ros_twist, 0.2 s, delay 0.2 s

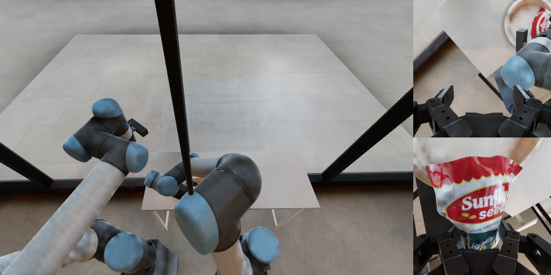R 227 -33 118, -17 -79 -59, 79 -47 39, 55. L 326 246 375, 0 -1 -100, -67 -74 1, 85. Camera -104 -31 1044, 62 -4 -78, -5 -100 1

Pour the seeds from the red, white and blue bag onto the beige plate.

right_twist: {linear: {x: 0.043, y: 0.043, z: 0.014}, angular: {x: -0.46, y: 0.49, z: 0.01}}
right_gripper: {position: 0.015}
left_twist: {linear: {x: 0.000, y: 0.000, z: 0.000}, angular: {x: 0.00, y: 0.00, z: 0.00}}
left_gripper: {position: 0.085}
